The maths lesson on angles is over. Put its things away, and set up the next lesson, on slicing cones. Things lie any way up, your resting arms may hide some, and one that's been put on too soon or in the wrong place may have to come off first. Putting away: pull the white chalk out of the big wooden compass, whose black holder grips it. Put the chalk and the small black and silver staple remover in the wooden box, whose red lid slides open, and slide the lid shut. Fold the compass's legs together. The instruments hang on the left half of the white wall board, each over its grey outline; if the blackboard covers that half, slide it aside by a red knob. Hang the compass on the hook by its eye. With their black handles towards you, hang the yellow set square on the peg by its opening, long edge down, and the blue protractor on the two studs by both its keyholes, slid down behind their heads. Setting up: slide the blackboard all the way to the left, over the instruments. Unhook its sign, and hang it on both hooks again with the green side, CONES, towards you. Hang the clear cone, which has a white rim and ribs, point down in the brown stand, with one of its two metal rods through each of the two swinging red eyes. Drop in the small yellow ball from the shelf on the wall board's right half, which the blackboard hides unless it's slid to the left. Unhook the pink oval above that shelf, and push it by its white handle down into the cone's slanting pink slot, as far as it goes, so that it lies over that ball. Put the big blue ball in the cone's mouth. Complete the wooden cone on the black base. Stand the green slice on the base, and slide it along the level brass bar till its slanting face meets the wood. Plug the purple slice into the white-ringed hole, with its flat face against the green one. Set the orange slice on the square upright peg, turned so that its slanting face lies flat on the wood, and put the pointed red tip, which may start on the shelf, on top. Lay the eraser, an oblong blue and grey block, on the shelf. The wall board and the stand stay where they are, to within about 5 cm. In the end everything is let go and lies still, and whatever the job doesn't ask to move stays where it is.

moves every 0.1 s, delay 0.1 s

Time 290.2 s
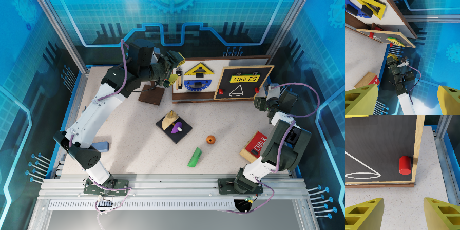C560 R616707399494553584600503506042 L511635380575541551534409524064

R505492505504501498500
R505492505504501498500
R505492505504501498500
R505492505504501498500
R505492505504501498500
R504492504504500498500
R504493503503500498500
R502496502
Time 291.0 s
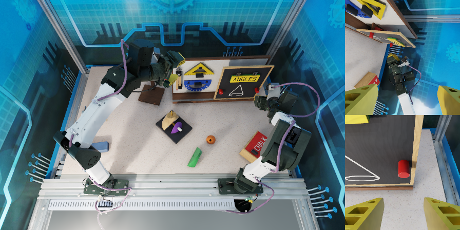C560 R616706400494552586600502506042 L511635380575541551534409524064

R501497501
R501498501
R501498501
hold
R502499506502501499500
R504499511503502498500
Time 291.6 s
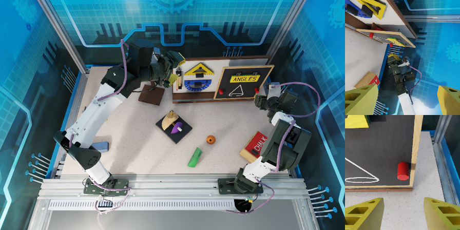C560 R617705401494551586600501506042 L511635380575541551534409524064

R504505520502502499500
R502508524
R500507522
R500507517
